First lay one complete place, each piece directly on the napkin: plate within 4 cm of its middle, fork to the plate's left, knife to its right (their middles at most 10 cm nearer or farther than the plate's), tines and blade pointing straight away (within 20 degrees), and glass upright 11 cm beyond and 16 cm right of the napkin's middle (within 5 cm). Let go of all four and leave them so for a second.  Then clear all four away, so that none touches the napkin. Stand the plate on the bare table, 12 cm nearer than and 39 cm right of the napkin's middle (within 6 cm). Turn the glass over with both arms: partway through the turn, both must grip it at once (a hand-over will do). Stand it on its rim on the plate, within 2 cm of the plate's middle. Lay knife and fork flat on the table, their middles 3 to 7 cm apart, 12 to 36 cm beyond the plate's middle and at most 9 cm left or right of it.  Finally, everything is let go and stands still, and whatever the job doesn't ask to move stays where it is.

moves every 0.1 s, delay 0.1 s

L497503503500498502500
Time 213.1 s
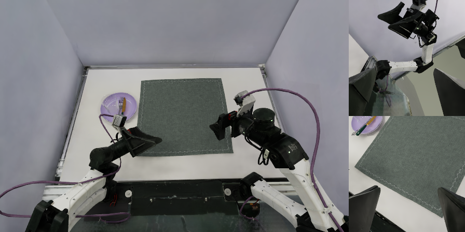C559 R542666345450546574586517548091 L480665322588464532484416449092

L493505506501496504500
L485512513501492509500
L478517520503488513500
L474523525503486518500
L473527526502486520500
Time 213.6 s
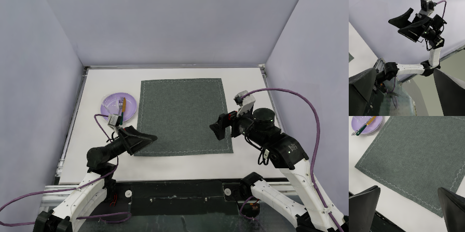C559 R542666345450546574586517548091 L476668326587470540495415448092

L473528527502486522500
L472524525503486522500
L472522524505486523500
L471522525505486523500
L471524526505486523500
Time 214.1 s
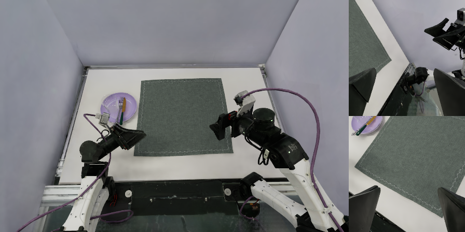C559 R542666345450546574586517548091 L465678336581490558526417450092

L470524526505485523500
L469524527504485524500
L467523529505484524500
L465521531506483524500
L463521532506482524500
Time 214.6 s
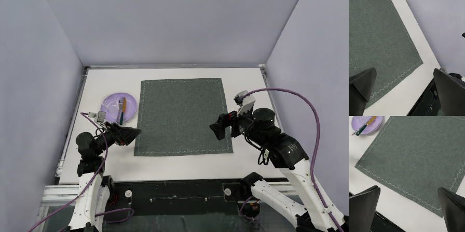C559 R542666345450546574586517548091 L456688345569508572554428457092

R506505503498501499500 L462519533507481525500
R512510506496502497500 L460515534508481525500
R521520511493503495500 L462511533508482524500
R527528514490503493500 L463507531508483523500
R527532514489502492500 L466501529510485521500
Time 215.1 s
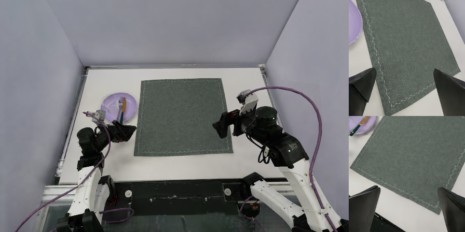C559 R548669348456550575590517541091 L445702355548526584578444473092

R526534513488500491500 L468496528511486520500
R525533512488499492500 L470494528512487519500
R527533513488499492500 L471495528511487519500
R519525509491498494500 L478492523510491515500
R519525508491498494500 L478493522510491515500
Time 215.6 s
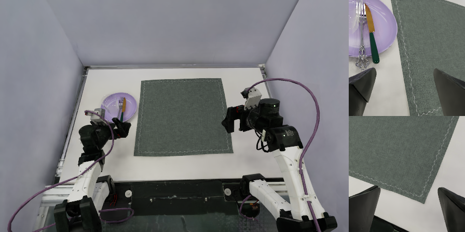C559 R560680354466564569593514533091 L437707361531532590590459484092

R521525509492499493500 L477493522510490515500
R529529512490501492500 L475495525511489517500
R522524509492500494500 L480495520509491514500
R523526510491500494500 L478496520509491514500
R524525510491501494500 L477496520509490515500
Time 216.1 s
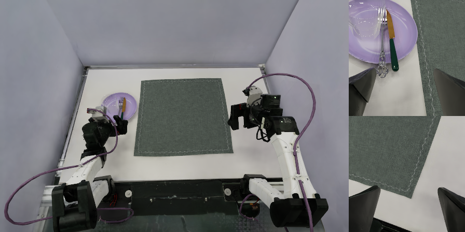C559 R569690359474574562595510528091 L432712367518534592596472492092

R530526512491502493500 L475499522509489516500
R524520510493501494500 L480497517508491513500
R523517510494501493500 L480494517509491513500
R522513511496501493500 L481490517510492512500
R523512512496502493500 L482492517509492512500
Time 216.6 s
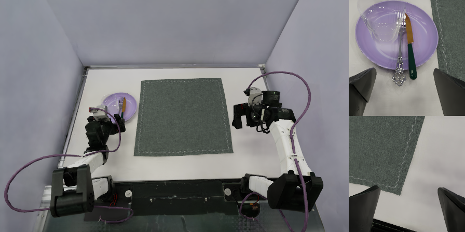C559 R578701362481584551597508524091 L425717372503534594599486502092

R522510513497502493500 L483493515508493511500
R519504513499502494500 L485489514508494510500
R516499513501501495500 L488487512508495508500
R515496513502501496500 L490486511508496507500
R514494513502501496500 L491486511508497506500
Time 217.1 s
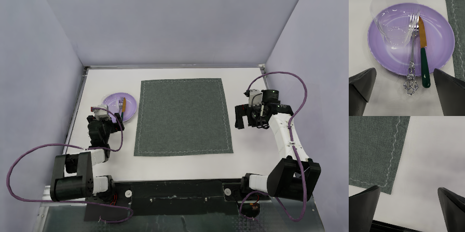C559 R583707363486588545598505521091 L422720375496533594599493507092

R513493513503501496500 L492487511507497506500
R513494513502501496500 L492488510507497506500
R513495513502501496500 L492488510507497506500
R512494512502501496500 L493487510507497506500
R509492511503501497500 L494486509507498505500
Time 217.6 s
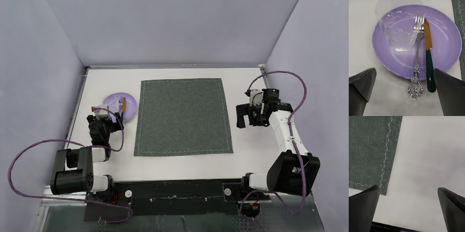C559 R585710365488590542598503520091 L420721376492532594599497510092

R508489510504500497500 L496485508507499504500
R507488510504500498500 L496484508507499503500
R506489509504500498500 L496486507506499503500
R506489509504500498500 L497487506505499503500
R505490508504500498500 L497488506505499503500
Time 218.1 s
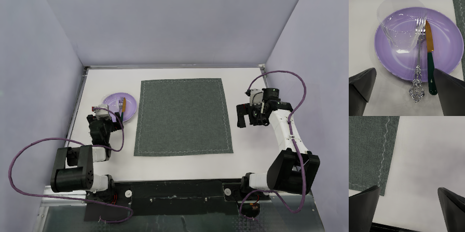C559 R586710365489590542598502520091 L420720377491531595599498511092

R505490508504500498500 L497488506505499503500
R505490508504500498500 L497488506505499502500
R505490508504500499500 L497488506505500502500
R505490508503500499500 L497488506505500502500
R505491507503500499500 L498488506505500502500
R504492506503500499500 L499488507505500502500
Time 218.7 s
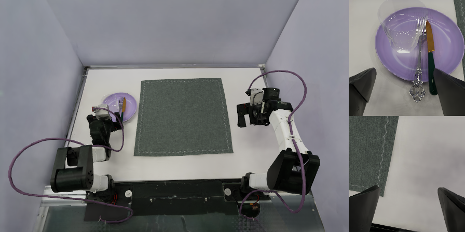C559 R587709366490590543598502520091 L420720377490531595599498511092

R503493505 L499488506505500502500
R503494505 L498488506505500502500
R503494505 L498488506505500502500
R503494505 L498488506505500502500
R503494505 L499488507505500502500
R503494505 L498488507505500502500
R503494505 L498488506505500502500
R502495504 L498487506505500502500
R501498502 L499487507505500502500
L499487507505500502500
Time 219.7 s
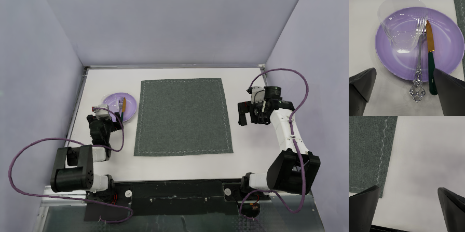C559 R587707368491589545598500520091 L420720377490531595599498511092

L498487506505500502500
L498487506505500502500
L498487506505500502500
L498490513504500502500
L496493519504500502500
L494498533502500502500
L492498545503499502500
L492491543505500502500
L493489541506500502500
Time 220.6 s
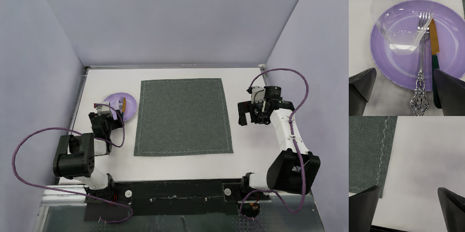C559 R587707368491589545598500520091 L419726383490537593599498511092

L493490535505500502500
L493492536505499502500
L493491529505499502500
L494491525504499502500
L494489523504500502500
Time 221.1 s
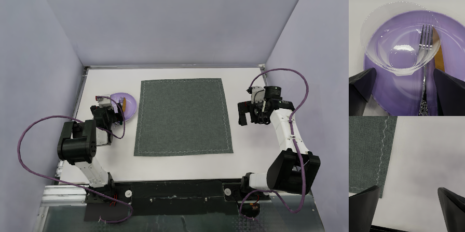C559 R587707368491589545598500520091 L418728393490537592599498511092

L495489523504500502500
L495491521503500502500
L495493518502500502500
L495492515503500502500
L495491516503500502500
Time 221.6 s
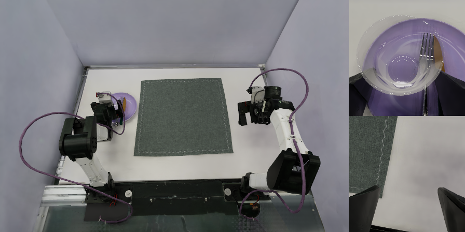C559 R587707368491589545598500520091 L417728398490537592599498511092

L495491516503500502500
L495490516503500502500
L495490514503500502500
L496490511503500502500
L496491510503499502500
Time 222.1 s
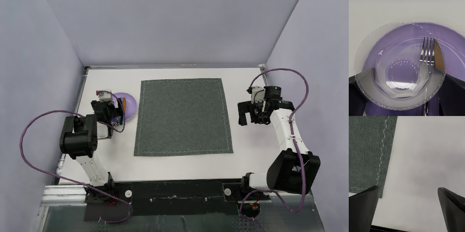C559 R587707368491589545598500520091 L417729400490538592599498511092

L496490509503499502500
L496490509504500502500
L496489510504500502500
L496489510504500502500
L496489510504500502500
L496489510504500502500
L496489510504500502500
L496489510504500502500
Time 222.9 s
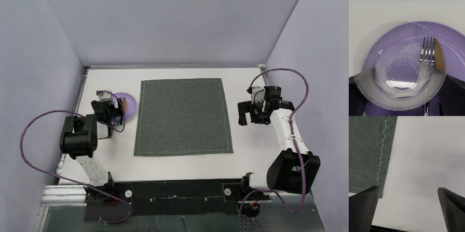C559 R587707368491589545598500520091 L417729400490538592599499511092

L496490509504500502500
L497493505503499502500
L497495503
L497496502
L498495502
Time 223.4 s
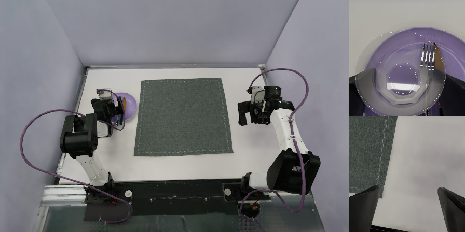C559 R587707368491589545598500520091 L416728402490537592599500511092

L498495502
L498495502
L498496502
L498495502
L498496502
L498496502
L498496502
L499496502
L499496502
L498496502502500500460
L499496502502500500460
L499496502502500500464
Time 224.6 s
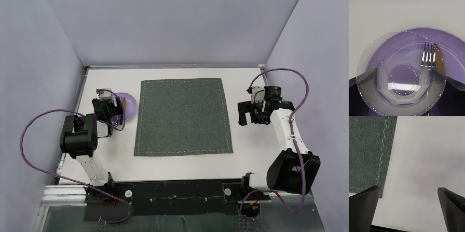C559 R587707368491589545598500520091 L416727402489537592599500511079

L499496502502500500469
L499496502502500500469
L499496502502500500469
L499490502
L499483502
L501468502
L504453502
L517448504502503500490
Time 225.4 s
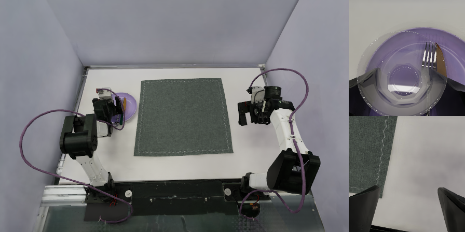C559 R587707368491589545598500520091 L416725402489538592599500511076

L530451506503505500490
L531471503500505500490
L538492501497507499490
L539500500497506499490
L542496503499506499490
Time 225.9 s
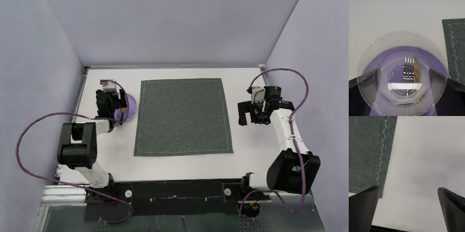C559 R587707368491589545598500520091 L426714405496535593600501504076

L534493505501504499490
L537495506501505499490
L537499506500505499490
L541501507500505499490
L535499506500504498490
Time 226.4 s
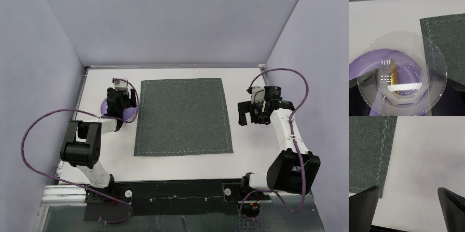C559 R587707368491589545598500520091 L440714406504536593600502494076

L537497506500505498490
L537496506500504497490
L542497508500505498490
L535499505500504498490
L538501504499505498490
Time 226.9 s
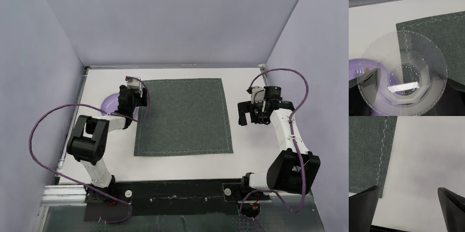C559 R587707368491589545598500520091 L455714409513535593599503485076

L537500504499505498490
L543498507500505497490
L535498505500504497490
L538499504499505497490
L538499504499505498490
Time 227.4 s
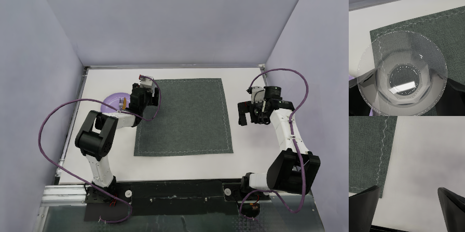C559 R587707368491589545598500520091 L470715410522535591597503475076

L544498507499505498490
L536499504499504498490
L539501502499505498490
L538501502498505498490
L543500506499506498490
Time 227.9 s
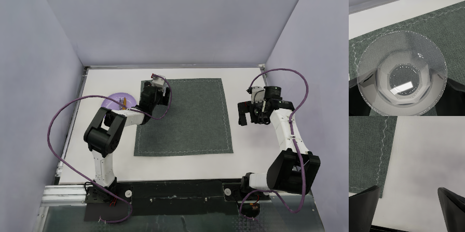C559 R587707368491589545598500520091 L484715413530535589594503467076

L535499504499505498490
L538500502499505498490
L540501501498506498490
L547500504498507498490
L537500503498506498490
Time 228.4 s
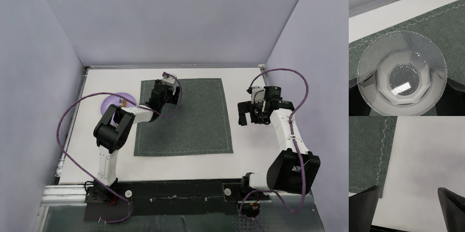C559 R587707368491589545598500520091 L499716416537534586591503460076

L539501501498507499490
L541501500497507499490
L548500502498508499490
L539500500498507499490
L540502497497508499490
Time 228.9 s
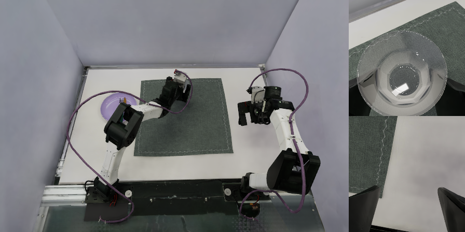C559 R587707368491589545598500520091 L512716419543534584589503454076

L542503498497509499490
L549501501498510499490
L540501499498508499490
L539503497497508500490
L543503496497509500490
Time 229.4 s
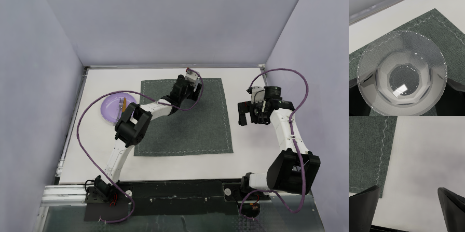C559 R587707368491589545598500520091 L527717421550534579584502446076

L550501499498510500490
L540501497498509500490
L536508494497509501490
L531511494497508502490
L531510497498508501490
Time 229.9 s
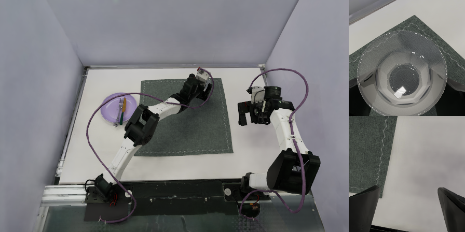C559 R587707368491589545598500520091 L542718423558534574579500439076

L525509496498506501490
L518511493498505502490
L513510492498504501490
L511508493499504501490
L511506494499504500490
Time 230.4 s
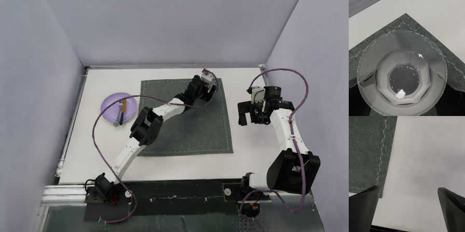C559 R587707368491589545598500520091 L546724424559536572577500436076

L511505494500504500490
L510501494500503499490
L509501494500503499490
L509501495501503499490
L509500495501503499490
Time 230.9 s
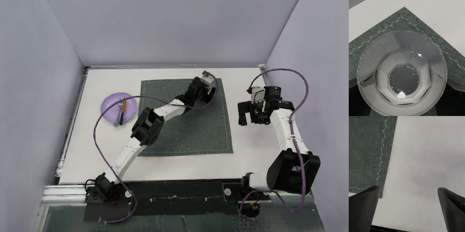C559 R587707368491589545598500520091 L546727424560537571577501436076

L509499495501503499490
L509499494
L509499494
L509499494
L508499495
L508498495
L508499495
L508499494
L508499494
L508498494
L508499494
L508498494
L508499494
L508499494
L508499494
L508499494
L508499494
L507499495
L506499495
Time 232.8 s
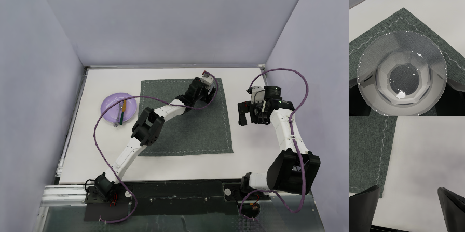C559 R587707368491589545598500520091 L547727424560536571576501435076

L505499497
L503499498
hold
hold
hold
L501499500500500499516
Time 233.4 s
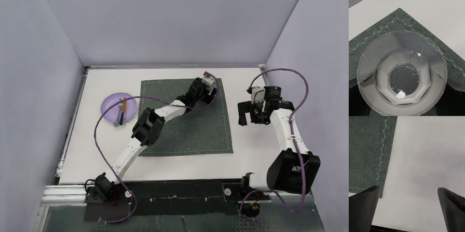C559 R587707368491589545598500520091 L548727423561536570575500434076

L501499500500500499516
L501499500500500499515
hold
hold
hold
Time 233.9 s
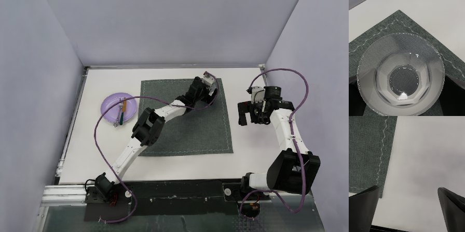C559 R587707368491589545598500520091 L548727423562535570575500434091

hold
L496500495
L492499491
L482493481
L475481472
L480460478503500498500
L474448478502499497460
L468441478502497496460
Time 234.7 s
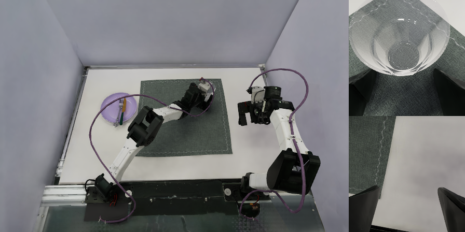C559 R587707368491589545598500520091 L542731415561540569575500434086

L457450477498495498460
L455452483496494497477
L452458491494492497481
L458476496493492498492
L453489495490491500500
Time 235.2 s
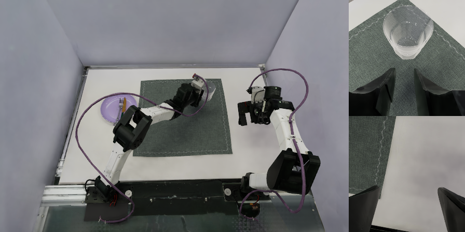C559 R587707368491589545598500520091 L529714408559539570577497437030

L451496491488491501500
L444496487486490502500
L453491490489491501500
L452486491489491500500
L450489489489491500500
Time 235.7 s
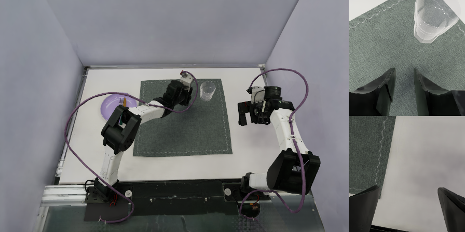C559 R587707368491589545598500520091 L517713406553547571582492444030

L444497484486490501500
L452499486487492501500
L452499487487491500500
L451501485487492500500
L445504481485491501500
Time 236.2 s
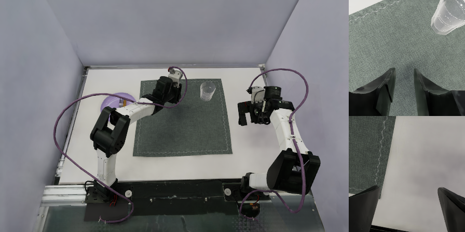C559 R587707368491589545598500520091 L503711405547554570587487452030

L453502483488492501500
L453500484488491500500
L452501482487492500500
L446504479485491501500
L453503481487492501500
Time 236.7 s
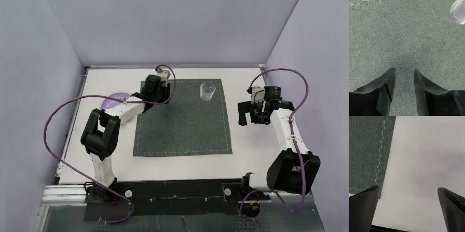C559 R587707368491589545598500520091 L487711403540563567591482463030

L453504480487492501500
L454505477486492500500
L448506475484491500500
L455505478487492500500
L455505477487492500500
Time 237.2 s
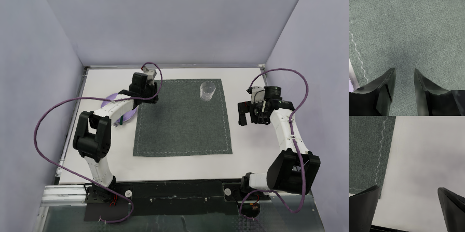C559 R587707368491589545598500520091 L473711402534570563594479473030

L456507475486492500500
L450509473484492500500
L457508476486493501500
L458508475486493501500
L459508475487494501500
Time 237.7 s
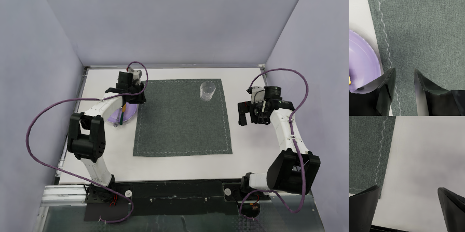C559 R587707368491589545598500520091 L458713399528577557596477485030

L454508476486493501500
L460505479489494501500
L463505480489495501500
L469504481490497500500
L470504482490497500500
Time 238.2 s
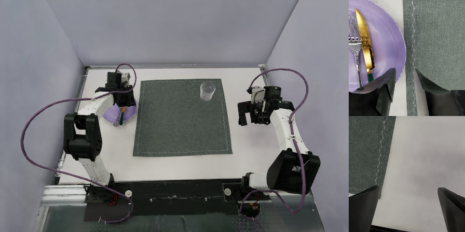C559 R587707368491589545598500520091 L445716396522583550597476496030

L471504484491496500500
L476506484491497500500
L483507484491498500500
L485508485491499500500
L486508485492499500500
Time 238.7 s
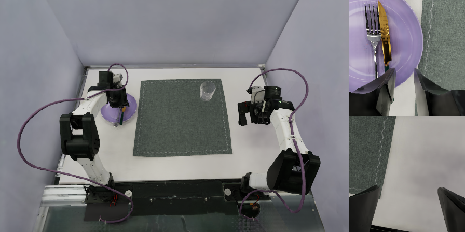C559 R587707368491589545598500520091 L437716395520586547597476502030

L485508485492499500500
L485507485492499500500
L485507486492499500500
L487506487493499500500
L491506487493499500500
